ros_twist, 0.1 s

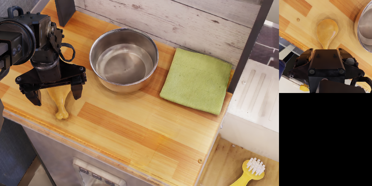R 240 90 56, 1 1 -100, 59 -80 -1, 51. Camera 21 -158 607, 44 21 -88, 43 -90 0

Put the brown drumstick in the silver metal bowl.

twist: {linear: {x: -0.004, y: 0.001, z: -0.012}, angular: {x: 0.00, y: 0.00, z: 0.00}}
gripper: {position: 0.051}
